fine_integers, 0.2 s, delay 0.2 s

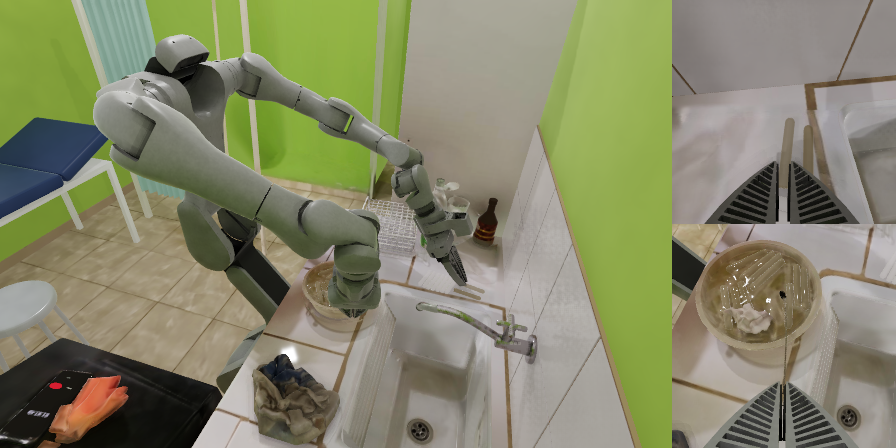R 517 -231 125, -12 38 -91, 96 29 -1, 2. L 750 77 28, 54 -5 -84, -10 -100 0, 9. Camera 684 -806 777, -28 78 -56, 94 34 0
51672,-23132,12474,-16576,-22367,-3428,185,75040,7676,2837,29812,-1460,8839,949

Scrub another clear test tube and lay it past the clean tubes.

51670,-23142,12465,-16581,-22368,-3422,0,74970,7508,2288,29787,-1496,8852,0
